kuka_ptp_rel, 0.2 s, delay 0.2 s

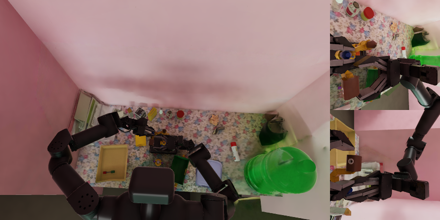R joints -8 -29 37 -93 -27 -10 54, 353 28 239, 3 100 1, 100 -3 1, 63. L joints -72 52 -95 -102 46 14 -41, 413 53 234, -7 -76 -65, -100 9 0, 18. Camera 65 -43 1399, 40 2 -92, 6 -100 1

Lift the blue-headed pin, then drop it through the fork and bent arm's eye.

R: PTP_REL {A1 -1.67, A2 -3.29, A3 1.98, A4 -5.47, A5 4.05, A6 7.21, A7 -1.86}
R: GRIP(63.4)
L: GRIP(0.0)
